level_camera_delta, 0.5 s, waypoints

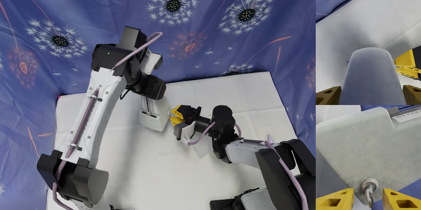R 55 684 292, -87 22 44, 5 -85 52, 26. L -28 563 333, 33 91 24, 88 -20 -44, 59. Camera 796, 0 90 44, 100 1 0

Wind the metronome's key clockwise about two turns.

R500496499512498495501 L500500501500499500458
